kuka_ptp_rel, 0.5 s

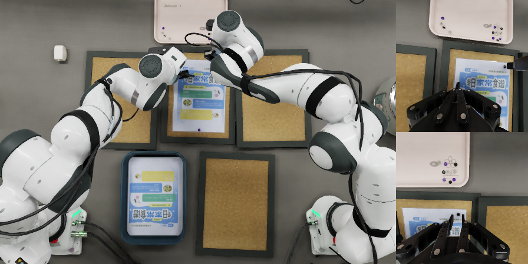R joints 22 54 18 -73 -17 124 44, 606 -96 51, -1 -1 -100, 0 -100 1, 27. L joints -46 38 7 -106 -11 157 -36, 541 81 47, 18 -15 -97, 5 -99 16, 0. Camera 209 -1 1267, 9 0 -100, 0 -100 0

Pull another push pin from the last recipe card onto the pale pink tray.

R: PTP_REL {A1 0.01, A2 -0.09, A3 -0.02, A4 -0.09, A5 0.04, A6 0.00, A7 0.00}
R: GRIP(26.4)
L: PTP_REL {A1 0.17, A2 0.07, A3 -0.15, A4 -0.03, A5 -0.45, A6 0.28, A7 0.46}
